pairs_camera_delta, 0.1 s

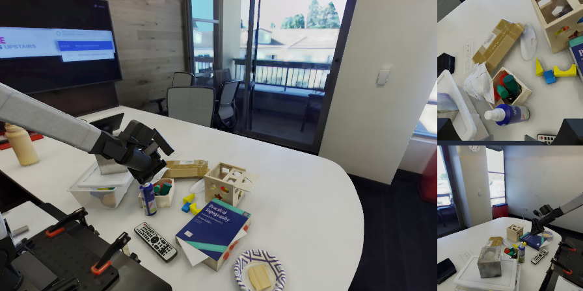R -253 105 727, 14 28 95, 65 69 -31, 40. Camera 654, 0 -90 -44

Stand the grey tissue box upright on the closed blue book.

position x=-37 y=-19 z=+10 rotation rx=+0.1 ry=-3.3 rz=-7.9 grip=-1
